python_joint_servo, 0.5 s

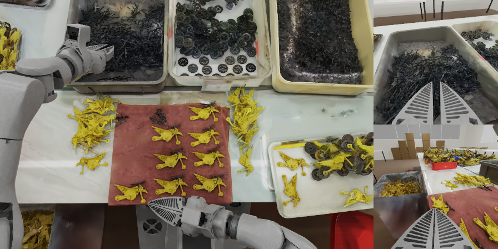R joints -94 -49 -36 -137 20 -29 24, 290 133 59, 21 87 -44, 97 -24 -1, 0. L joints 37 41 32 -76 -50 58 -3, 783 288 128, 70 -18 -69, -26 -97 -1, 14. Camera 298 32 830, 30 0 -95, -1 -100 0
right.servo_j([-1.637, -0.856, -0.636, -2.390, 0.345, -0.510, 0.424])
right.gripper.move(0.000)
left.servo_j([0.648, 0.715, 0.551, -1.326, -0.866, 1.020, -0.052])
left.gripper.move(0.014)

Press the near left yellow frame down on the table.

left.servo_j([0.652, 0.814, 0.514, -1.471, -0.923, 1.120, -0.103])
left.gripper.move(0.016)
